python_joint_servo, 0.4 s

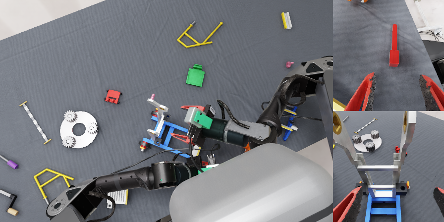R joints 12 144 -23 -84 -85 70, 322 -32 213, 64 59 -49, 68 -73 -1, 79. L joints 1 158 -47 37 64 3, 151 -54 54, -26 -59 -76, -94 34 5, 46. Camera 217 68 923, 21 -10 -97, -44 -90 0
right.servo_j([0.218, 2.508, -0.393, -1.471, -1.486, 1.218])
right.gripper.move(0.079)
left.servo_j([0.025, 2.752, -0.821, 0.651, 1.120, 0.057])
left.gripper.move(0.046)

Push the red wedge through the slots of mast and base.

left.servo_j([0.031, 2.765, -0.837, 0.655, 1.124, 0.060])
left.gripper.move(0.044)
